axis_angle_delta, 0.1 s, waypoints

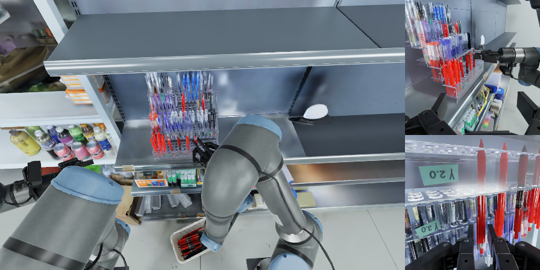R 483 -56 815, 87 50 3, -50 87 0, 19. L 326 290 884, 41 -89 -18, -91 -42 0, 88. Camera -44 -58 1525, 62 -3 -78, -5 -100 -1

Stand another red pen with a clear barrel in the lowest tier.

right position: -1.2 -0.6 0.4; rotation: -0.50 0.49 0.72 0.2; gripper: 2.0
left position: 0.0 0.0 0.0; rotation: -0.83 -0.36 0.42 0.1; gripper: 8.8
